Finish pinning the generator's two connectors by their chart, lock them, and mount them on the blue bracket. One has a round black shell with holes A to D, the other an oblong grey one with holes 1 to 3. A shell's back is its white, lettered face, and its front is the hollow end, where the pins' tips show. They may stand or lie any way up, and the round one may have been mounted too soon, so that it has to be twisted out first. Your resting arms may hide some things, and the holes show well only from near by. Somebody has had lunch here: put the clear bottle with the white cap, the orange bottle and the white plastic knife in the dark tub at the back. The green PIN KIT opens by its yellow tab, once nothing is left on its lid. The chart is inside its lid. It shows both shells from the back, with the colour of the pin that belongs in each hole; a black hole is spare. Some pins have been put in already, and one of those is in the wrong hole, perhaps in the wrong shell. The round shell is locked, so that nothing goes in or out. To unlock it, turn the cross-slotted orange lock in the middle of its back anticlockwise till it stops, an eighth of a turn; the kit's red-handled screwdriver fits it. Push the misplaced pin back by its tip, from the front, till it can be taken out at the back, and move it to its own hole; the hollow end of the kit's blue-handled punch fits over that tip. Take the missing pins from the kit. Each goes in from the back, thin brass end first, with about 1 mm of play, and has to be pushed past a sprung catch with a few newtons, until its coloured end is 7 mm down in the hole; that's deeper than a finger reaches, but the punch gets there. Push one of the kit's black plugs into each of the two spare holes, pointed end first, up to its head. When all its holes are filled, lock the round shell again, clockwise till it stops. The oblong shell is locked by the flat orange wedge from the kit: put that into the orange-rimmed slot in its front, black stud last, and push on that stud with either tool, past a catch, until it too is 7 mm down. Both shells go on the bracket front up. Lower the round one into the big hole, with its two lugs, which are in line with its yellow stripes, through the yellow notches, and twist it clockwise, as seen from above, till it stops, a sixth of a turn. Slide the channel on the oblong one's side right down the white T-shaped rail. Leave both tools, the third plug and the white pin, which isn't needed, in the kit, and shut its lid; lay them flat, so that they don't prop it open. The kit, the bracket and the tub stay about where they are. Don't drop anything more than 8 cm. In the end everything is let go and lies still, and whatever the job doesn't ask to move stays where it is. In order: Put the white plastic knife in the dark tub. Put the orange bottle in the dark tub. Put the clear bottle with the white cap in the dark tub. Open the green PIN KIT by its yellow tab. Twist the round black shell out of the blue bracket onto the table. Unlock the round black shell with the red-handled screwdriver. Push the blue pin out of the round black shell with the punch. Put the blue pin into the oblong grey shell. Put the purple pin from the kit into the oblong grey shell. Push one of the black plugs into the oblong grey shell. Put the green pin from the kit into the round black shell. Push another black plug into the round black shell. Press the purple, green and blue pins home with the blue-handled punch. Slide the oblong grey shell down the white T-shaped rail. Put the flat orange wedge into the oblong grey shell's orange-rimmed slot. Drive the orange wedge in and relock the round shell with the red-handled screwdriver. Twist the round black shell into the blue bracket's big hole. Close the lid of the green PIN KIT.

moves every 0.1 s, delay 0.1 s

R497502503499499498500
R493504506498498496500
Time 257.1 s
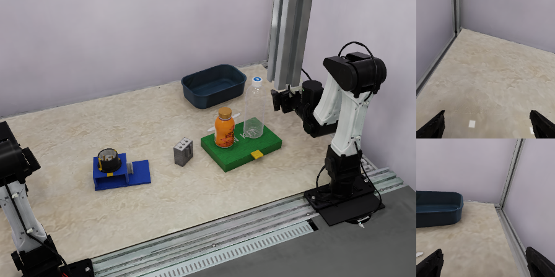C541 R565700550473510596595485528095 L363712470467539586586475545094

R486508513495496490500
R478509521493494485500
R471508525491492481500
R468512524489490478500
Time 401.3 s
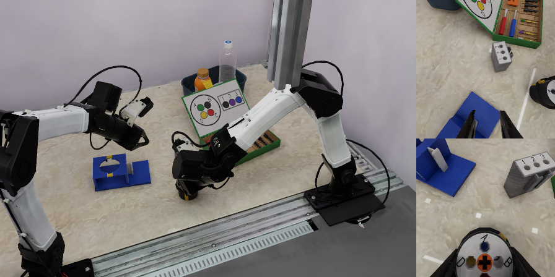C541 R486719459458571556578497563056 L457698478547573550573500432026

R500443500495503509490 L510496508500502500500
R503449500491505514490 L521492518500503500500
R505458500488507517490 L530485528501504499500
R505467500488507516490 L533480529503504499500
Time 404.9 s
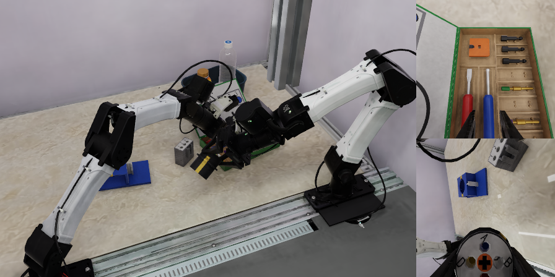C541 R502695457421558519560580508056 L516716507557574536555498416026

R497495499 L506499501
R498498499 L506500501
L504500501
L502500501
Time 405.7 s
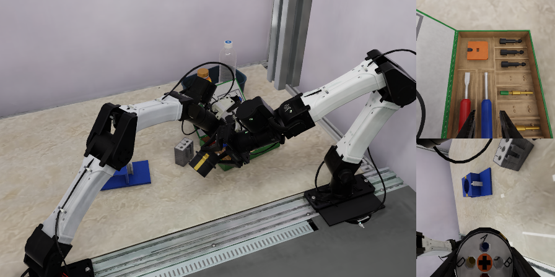C541 R501693457419556519558581507056 L518717508558573537555499416026

L499497500
L499497500
L500498500
L499498500
L499498500
L500498500
L500503500
L500508500
L499515501
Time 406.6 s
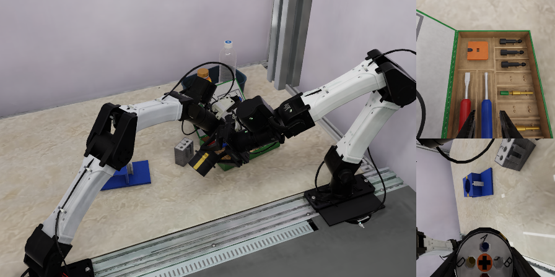C541 R501693457419555518557582507056 L518717508558573537555499416026

L499519501
L500519501
L501517502
L501514502
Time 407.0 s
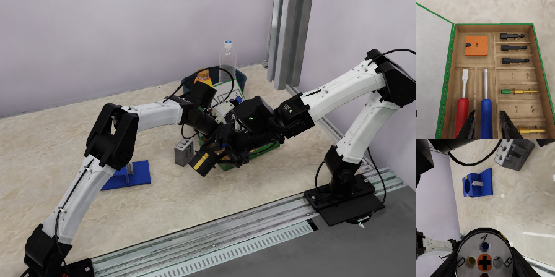C541 R501693457419556518558581507056 L517720507558573537555499416026

L500514502
L500517501
L499520500
L499520500
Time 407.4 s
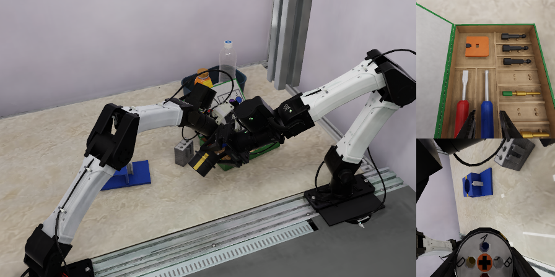C541 R501693457419556518558581507056 L518722508558572538555500416026

L499519500
L499517500
L499514500
L499513500
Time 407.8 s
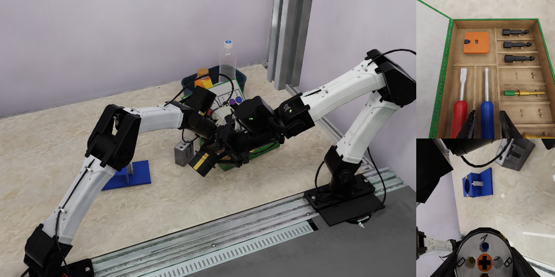C541 R501693457419556518558581507056 L518724508558572538555500416026

L499512500
L499512500
L499512500
L499512499
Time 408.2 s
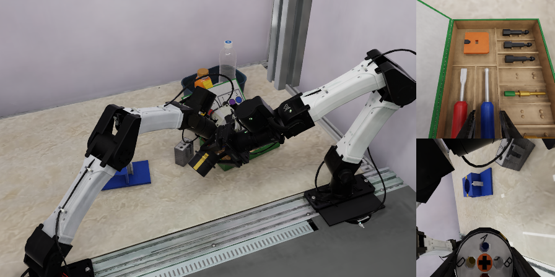C541 R501693457419556518558581507056 L518724508558572538555500416026

L499510499499500502474
L499506500499500501474
L499502500500500501485
L499501500500500501485
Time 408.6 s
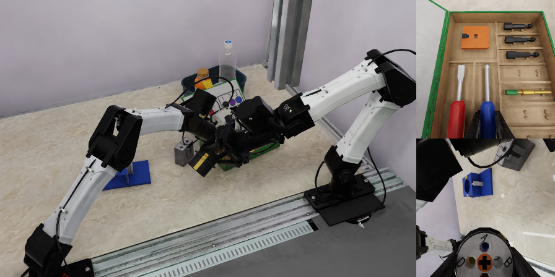C541 R501693457419556518558581507056 L518727508558573537555499416015

L500501500500500501485
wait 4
R502501504498501498490
R503503508496501497490
R508506517491501493490
R513509523485501490490
R519510523479501489490
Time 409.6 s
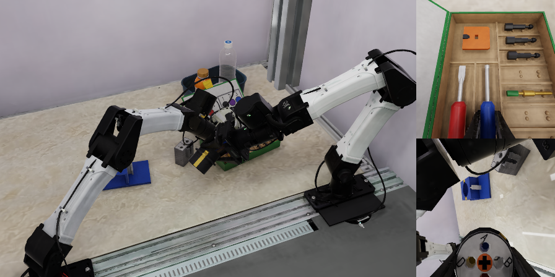C541 R502693461421559519560580503056 L518727508558573537555499416015

R523509518475500489490
R527506510473498490490
R529502505471498492490
R530496501470499494490
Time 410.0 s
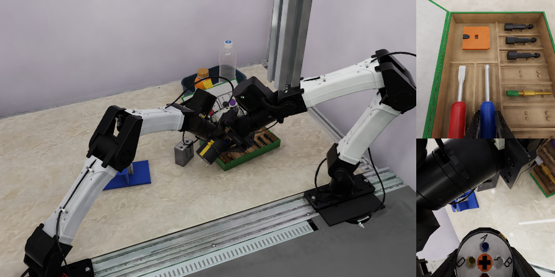C541 R507696473429570513568572483056 L518727508558573537555499416015

R530494497469499496490
R530491493469500497490
R530488491468500498490
R528485488469500500490 L499488499
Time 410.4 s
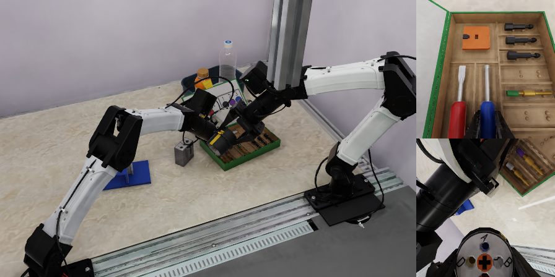C541 R515695479433574500569562462056 L518727508558573537555500416015

R527482486469501502490 L499474499
R521484483474499503490 L496462499
R517486481478498503490 L495451500
R510489480484496502490 L490447498504499498490
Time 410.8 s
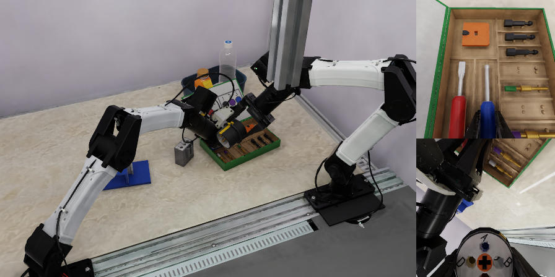C541 R521692481432572488565552445056 L516725507555576535555498417015

R507492481488496502490 L484442495506499498490
R505493483491496502490 L474437489509499498490
R504494485492497502490 L465434484510499498490
R504494487493497502490 L468438487511499497490
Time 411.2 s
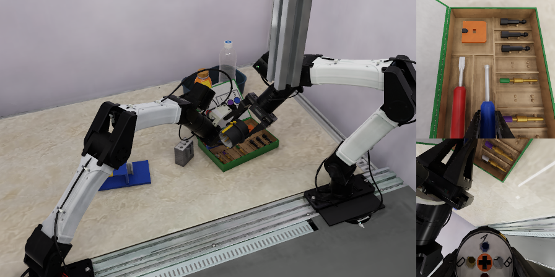C541 R522691479432571483566549443056 L510720500551579533555499417015

R504494487493498502490 L471441490514498496490
R503495489494498502490 L471446492516498497490
R502496492496498501490 L469453490515497498490
R501499495 L471451486517497498490
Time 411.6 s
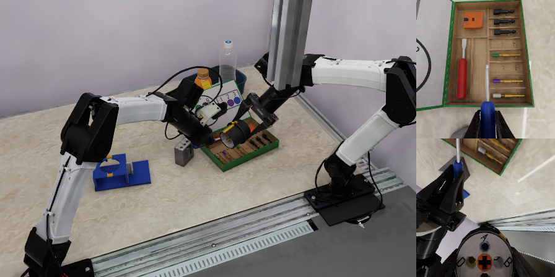C541 R523689477431569479566548442056 L503713493548580536555504417015

R501502498 L475448484520497498490
L478451483520497498490
R499501501 L482452480522497499490
R499501502 L487456475523497501490
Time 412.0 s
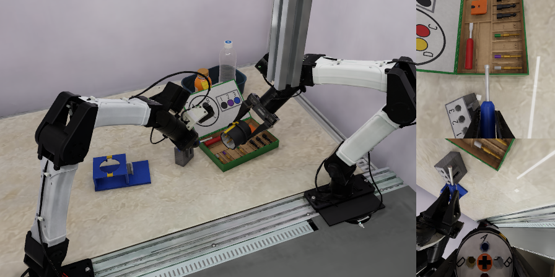C541 R523689475431569477566546441056 L492708485543579544557514419015

R499501501 L488460470524496502490
R499501501 L489462469525495503490
R499501501 L488461470526494503490
R499501501 L488463475525493502490
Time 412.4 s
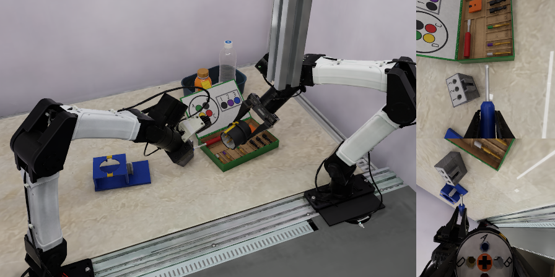C541 R523689475431569477566546441056 L489704472536575555555530422015

R499501501 L492465474526492503490
L495467472528491504490
L497471481524491502490
L502473481524490502490
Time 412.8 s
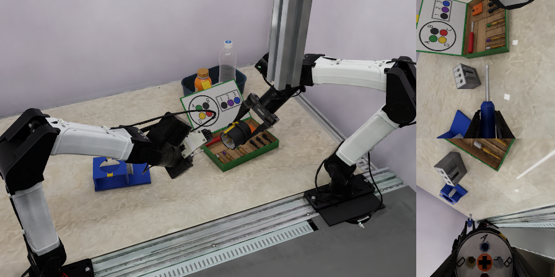C541 R523689475431569476566546441056 L488701459528567568551550430015

L505474483526488502490
L511475481528487503490
L516481478527487503490
L509487490520487501490
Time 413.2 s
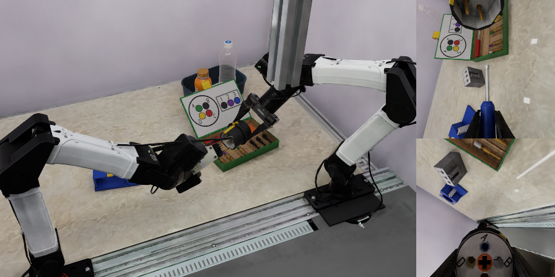C541 R523689475431569476566546441056 L493697450521554581545568443015

L506484502517487498490
L509475509515489494490
L513471515512491491490
L513475517509493491490
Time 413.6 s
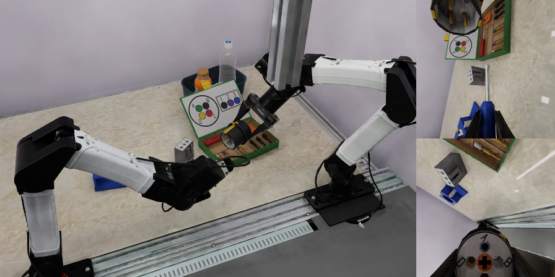C541 R523690476432569477566546441056 L496699448512545589542579454015

L510479515507494491490
L508480515506495492490
L507481514505496492490
L507481514505496493490
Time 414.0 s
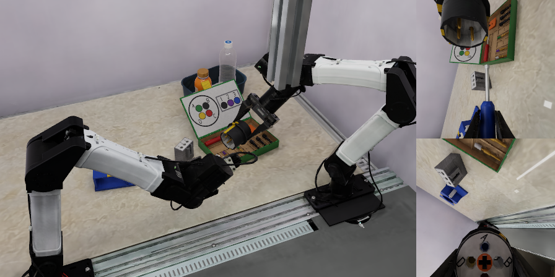C541 R523690476432569477566546441056 L500698449511542590544579458015

L507482515505496493490
L504483514504496493490
L503484514504496493490
L502483514504496493490
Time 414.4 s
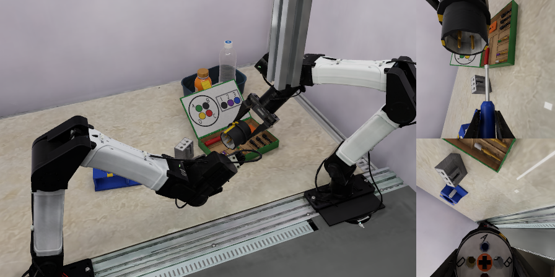C541 R523690476432569477566546441056 L502697451511542590544579458015

L502483513504497493490
L502484511504497493490
L501484510504497494490
L501485509504497493490
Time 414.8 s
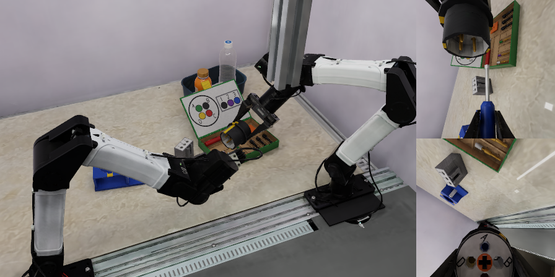C541 R523690476431569477566546441056 L502697452511541591544580459015

L501485509504497493490
L500485509504497493490
L499486508503497494490
L499488506503498495490
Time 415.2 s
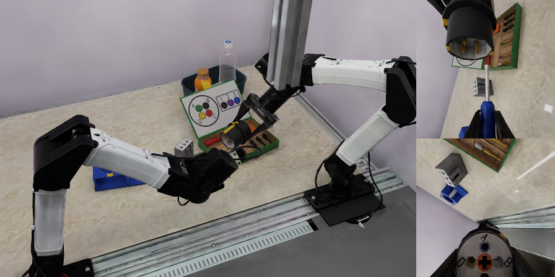C541 R523690476431569477566546441056 L503696453511540591546579460015

L499490503502499497490
L500492501
L499495499
L499496499
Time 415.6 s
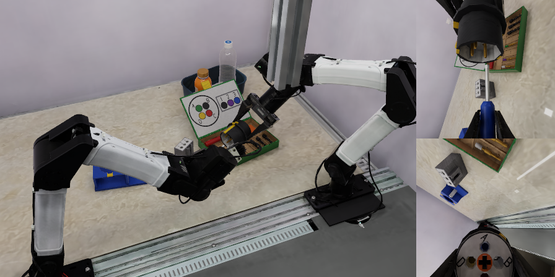C541 R523690476431569477566546441056 L503694455511538592549578462015

L499496499
L499496499
L499496499
L499498499
hold
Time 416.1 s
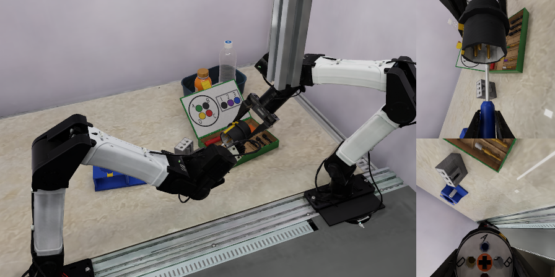C541 R523689476431569477566546441056 L503693455511537592550578463015

L500503499
L500503499
L500503499
L500503499
L500503499
L500503499
L500503499
L500502500
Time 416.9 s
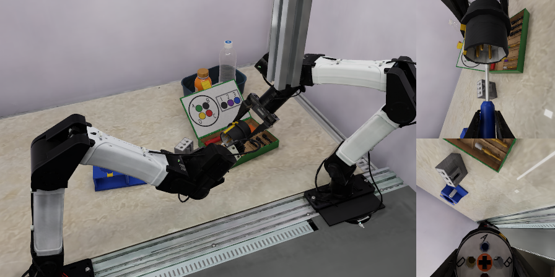C541 R523689476431569477566546441056 L503693454511537592550578463015

L500502500
L501502501
L502503501
L503503502
L503503503
L503503503
L503503503
L503503503
L503503503
L503504503
L503505502
L502504501
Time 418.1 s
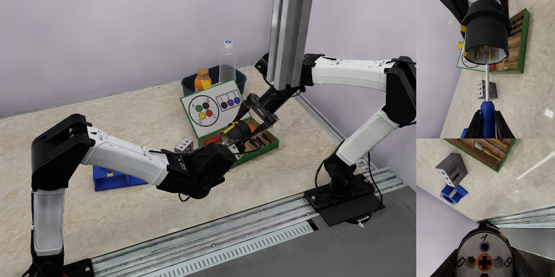C541 R523689476431569477566546441056 L503693455511537592549578463015

L502502500
hold
hold
hold
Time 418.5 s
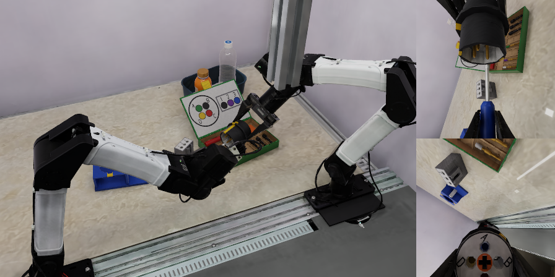C541 R523689476431569477566546441056 L503694455510537592549579462015

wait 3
L501499501
hold
L502499502
L503500503
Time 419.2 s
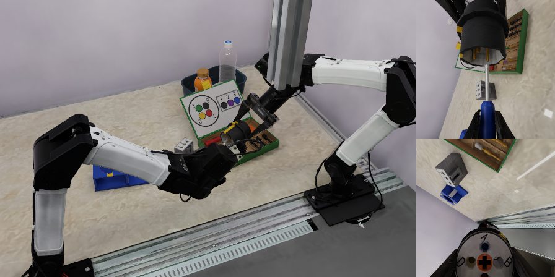C541 R523689476431569477566546441056 L504693455511537592550578462015

L503500504
L503501505
L503502505
L503502505
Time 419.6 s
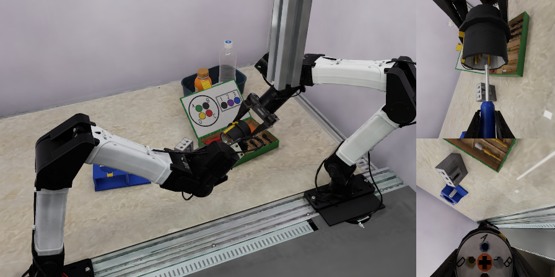C541 R523689476431569477566546441056 L505693456511537592550578462015

L504502505
L505502506
L506501507
L507501508
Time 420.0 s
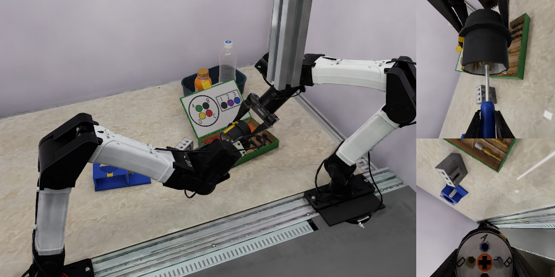C541 R523689476431569477566546441056 L506692458511537592551578463015

L507501508
L507502507
L505503506
L504502505
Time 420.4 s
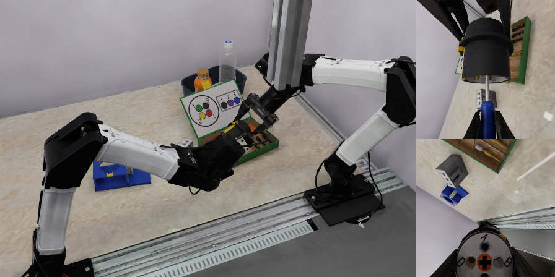C541 R523690476432570478566546441056 L509692460511537592551578463015

R500499498 L504502503
R499499497 L503501501
R499498496 L503501501
R499498496 L503501501
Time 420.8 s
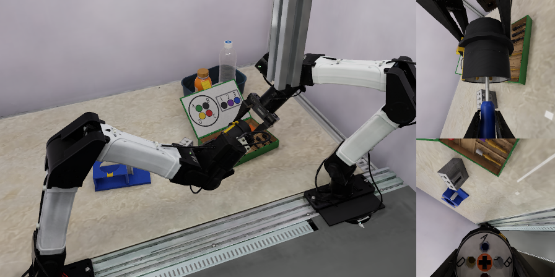C541 R524690477432570479566546441056 L509692461510537592550578463015

R499498496 L503501501
R499499496 L503501501
R499498496 L502501498
R499498496 L502502496
R499498496 L498502492
R499498496 L495503489
R499498497 L493503488
R499498497 L490504488
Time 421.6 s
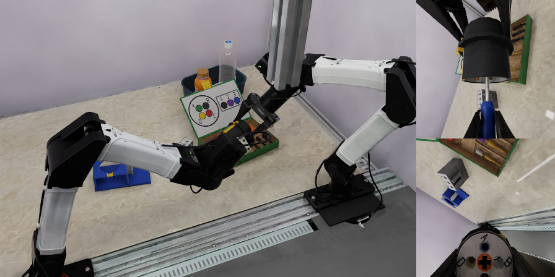C541 R524690477432570479566546440056 L509692461510537592549579463015

R499499497 L488503486
R499499498 L486503485
L485505485
L484506486
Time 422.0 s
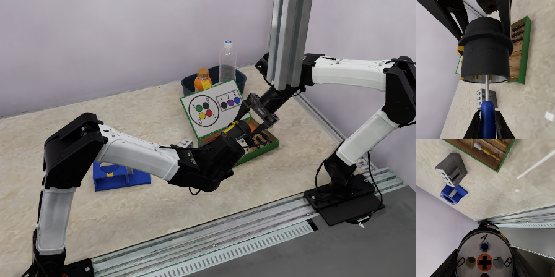C541 R523689476431569476566546441056 L508692460511536592551578463015

R501502503 L483507486
R501502504502502499490 L484507488
R501502505502502499490 L484507489498499503490
R501502505502502499490 L486507490499499503490
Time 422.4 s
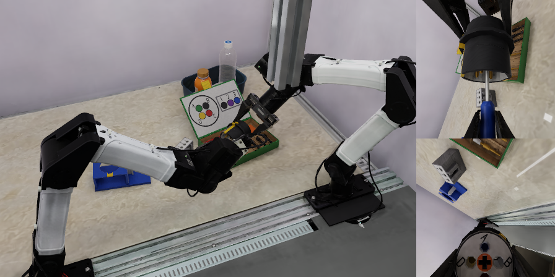C541 R523689475431568475567546441056 L508692459512536593552577463015

R501502505502502499490 L486507490499499503490
R501502505502502499490 L486507490499499503490
R501502505502502499490 L486507490498499504490
R501502505502502499490 L488506491498500504490
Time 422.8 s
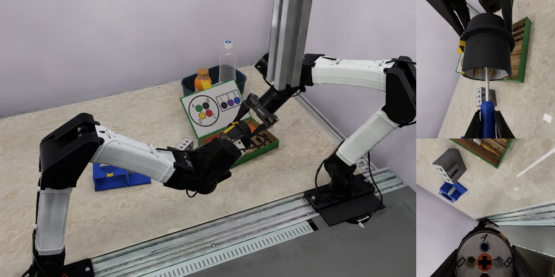C541 R523689475431568475567546441056 L506692458512536593552577463015

R501502505502502499490 L494503493
R502503504 L498498496
R502503503 L499496500
R502503502 L500496501
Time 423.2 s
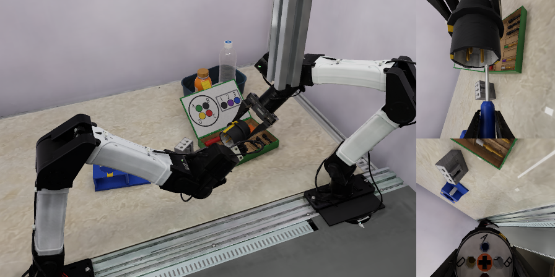C541 R523689476431568476566547441056 L504695456510539592548579461015

R502502501 L501495501
R502502500 L501495501
R502502499 L501496501
R502501499 L501497501
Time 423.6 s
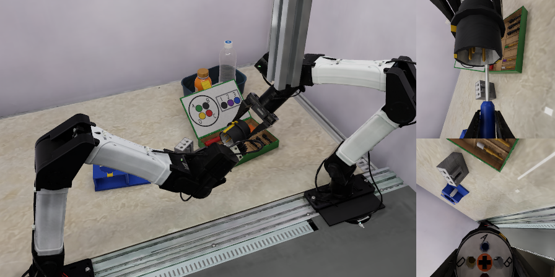C541 R523689476431569477566547441056 L504694456511539592548579461015

R501501499 L501498501
R501501499 L501498501
R501501498 L501498501
R501501498 L501498501
R501501499 L501498501
R502501499
R501502499
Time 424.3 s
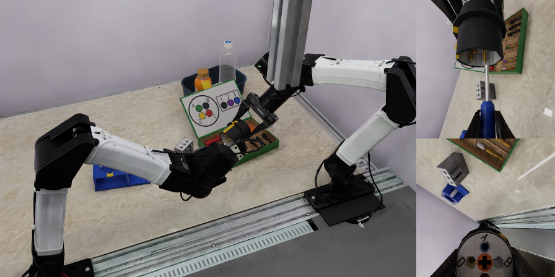C541 R523689476431569477566547441056 L504694456511538592549578462015

R501502499
R501502499
hold
L499499502
L498499503501499500490
L497498503
L497499502
L497499502
